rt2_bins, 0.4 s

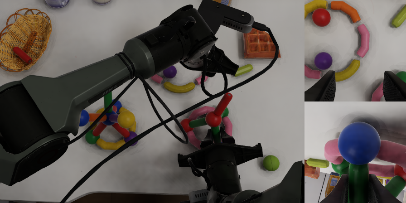R 209 -124 52, 77 -4 -63, -11 97 -20, 17. L 342 -78 150, 31 -16 -94, -45 -89 0, 45. Camera -2 4 805, 36 1 -93, 2 -100 -1

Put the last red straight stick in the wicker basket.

0 128 128 128 128 128 128 242 92 115 148 129 129 111 138
